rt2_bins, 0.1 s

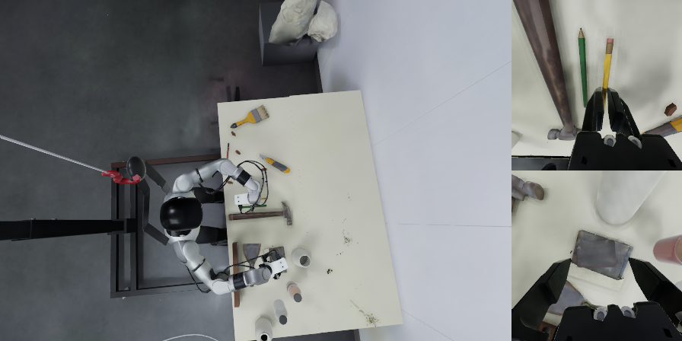R 368 -246 68, 46 15 -87, 31 -95 0, 81. L 294 57 36, -1 0 -100, 3 100 0, 7. Camera 283 -45 1360, 3 18 -98, 99 -11 1

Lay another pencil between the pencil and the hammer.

0 128 128 128 128 128 128 1 128 128 125 128 128 128 255
